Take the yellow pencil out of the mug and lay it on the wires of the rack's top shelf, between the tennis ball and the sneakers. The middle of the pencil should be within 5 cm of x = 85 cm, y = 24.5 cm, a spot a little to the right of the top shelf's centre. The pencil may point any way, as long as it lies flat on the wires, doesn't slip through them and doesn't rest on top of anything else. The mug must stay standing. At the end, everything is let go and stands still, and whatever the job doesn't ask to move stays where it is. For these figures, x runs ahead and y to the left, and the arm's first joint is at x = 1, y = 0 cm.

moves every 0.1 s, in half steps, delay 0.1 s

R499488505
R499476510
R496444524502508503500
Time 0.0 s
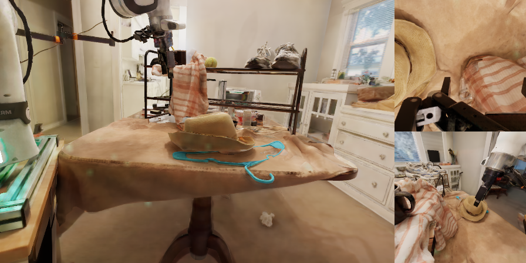C513 R468493471512596525459482589088e381382381

R494414536504514507500
R491376555509530518500
R488352568513542525500
R486340584514552531500
R483338595516556535500
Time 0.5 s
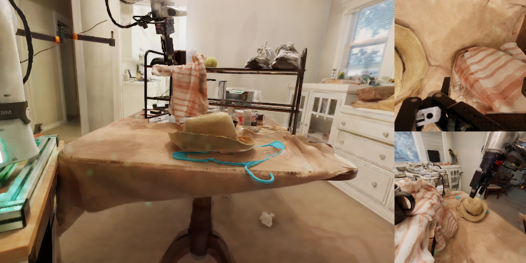C513 R467477479509596528474475593088e379382380

R484346608517558536500
R486356619518558538500
R488374634518558541500
R488388646518558541500
R489406662518558541500
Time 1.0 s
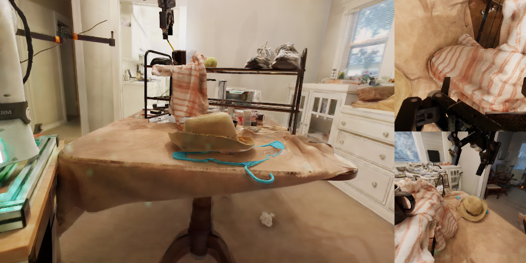C513 R463449498503593538514462592088e382383383

R488420672516558542500
R487440670514550538500
R488456664513542532500
R495474641507528524500
R501486624504518514500
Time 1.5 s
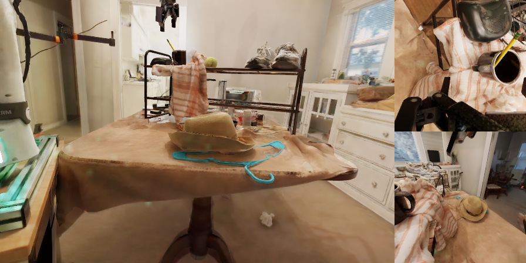C513 R458437525497588547549460577088e393386394

R506490595502510508500
R507492573500506504500
R509490546
R508490528
R506490513
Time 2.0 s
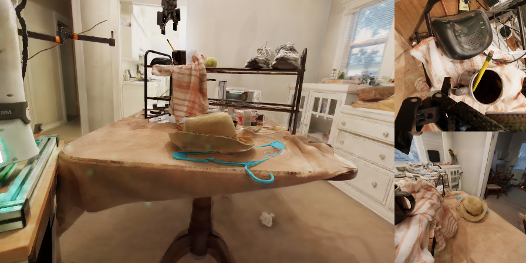C513 R458437540496587549555461574088e400390403

R504490507
R502492503
R500492504
R500494504
R500498504
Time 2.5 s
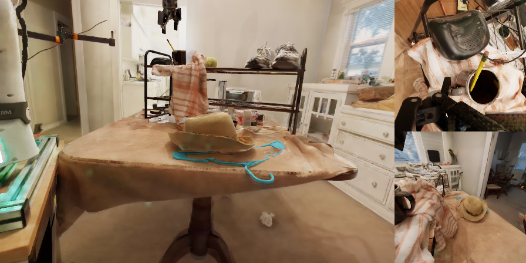C513 R458436541496587549555461574088e401391404

hold
hold
hold
hold
hold
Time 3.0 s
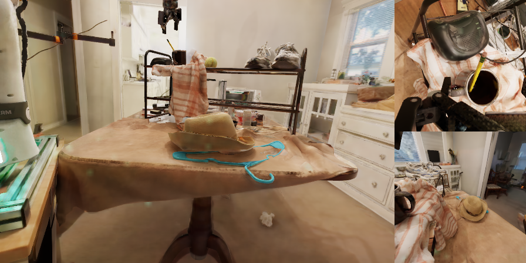C513 R459436541496587548556462574088e402392405

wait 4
R501506502500500500490
R501512506500500500490
R503530520498502501477
R504548530498504504485
R503558540496504505474
